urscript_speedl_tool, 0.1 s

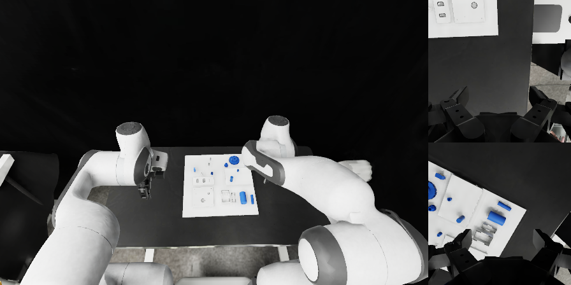R 223 849 546, -2 100 -1, 49 0 -87, 85. L -234 786 438, -1 100 -2, 1 -2 -100, 85. Camera 1093, 2 76 65, 100 -2 0

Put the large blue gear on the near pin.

speedl(in_tool([0.034, -0.093, 0.052, -0.01, 0.00, -0.44]), a=5) # right
rq_move(0) # right
speedl(in_tool([0.000, 0.000, 0.000, 0.00, 0.00, 0.00]), a=5) # left
rq_move(0) # left
